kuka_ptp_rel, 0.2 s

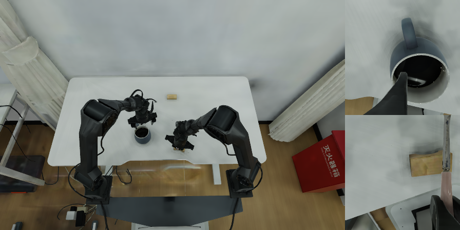R joints 54 120 -50 -2 22 80, 181 -52 96, 1 4 -100, -41 -91 -4, 11. L joints -31 119 -65 8 40 -53, 305 127 126, 2 3 -100, 26 -97 -2, 79. Camera -169 1 1101, 47 -3 -88, -4 -100 1

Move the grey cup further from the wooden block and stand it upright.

R: GRIP(0.0)
L: PTP_REL {A1 -1.11, A2 -2.73, A3 5.26, A4 2.52, A5 -2.82, A6 -3.31}
L: GRIP(99.8)
